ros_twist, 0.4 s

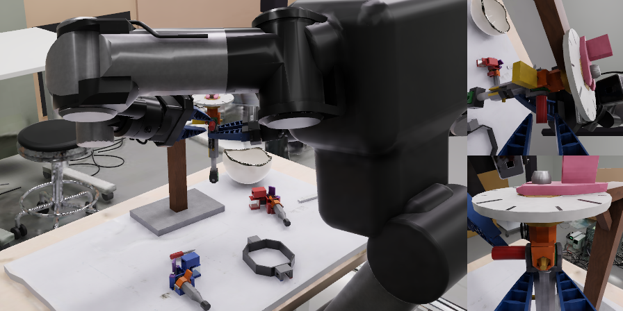R 387 -6 264, 72 68 -15, 68 -73 1, 22. L 365 42 303, 2 -94 -34, -37 -32 87, 22. Camera -554 884 768, 65 -65 -40, -71 -70 0

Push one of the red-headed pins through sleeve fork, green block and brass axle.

right_twist: {linear: {x: 0.001, y: -0.001, z: 0.000}, angular: {x: 0.00, y: 0.00, z: 0.00}}
right_gripper: {position: 0.000}
left_twist: {linear: {x: -0.001, y: 0.018, z: 0.007}, angular: {x: 0.00, y: 0.00, z: 0.00}}
left_gripper: {position: 0.022}
